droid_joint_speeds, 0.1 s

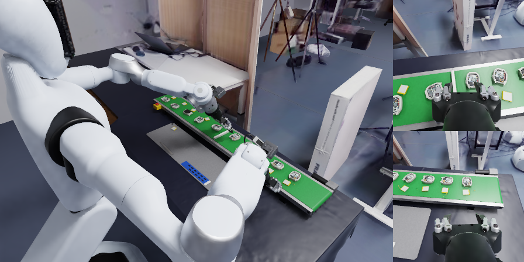R joints 24 9 -71 108 106 -33 23, 536 -378 127, 61 5 -79, 8 -100 0, 66. L joints -20 -74 64 -68 -125 29 -54, 706 -4 102, 56 -8 -82, -15 -99 -1, 59. Camera -115 -723 854, 53 62 -58, 76 -65 1

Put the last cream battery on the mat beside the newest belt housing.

[0.00, 0.00, 0.00, 0.00, 0.00, 0.00, 0.00, 0.26, 0.03, 0.70, -0.02, -0.86, -0.13, -0.35, -0.39, 0.49]
